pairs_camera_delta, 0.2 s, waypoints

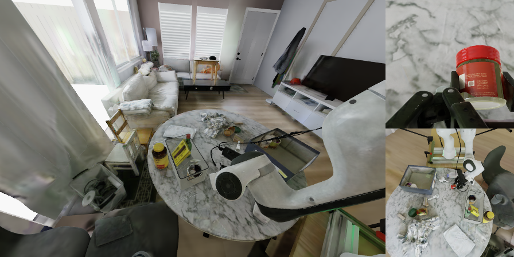R 225 240 604, 38 25 89, 79 42 -46, 44. Camera 609, 5 -78 -63

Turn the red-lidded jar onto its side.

position x=-5 y=+18 z=+12 rotation rx=+1.6 ry=-0.1 rz=-1.5 grip=-40
